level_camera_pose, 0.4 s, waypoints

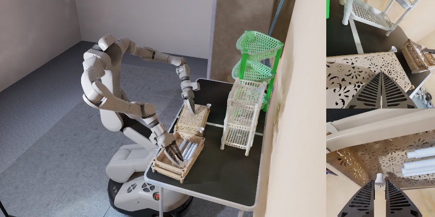R 89 1160 1177, 55 70 -45, 63 0 78, 30. L 207 1188 1682, 18 60 -78, -59 -56 -57, 0. Camera 1253, 0 56 83, 100 0 0
R522790544555570455563500578030 L552797670518560422441444443000

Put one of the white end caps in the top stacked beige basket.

R522793544555570455563500578043 L552799672518562424441445441000
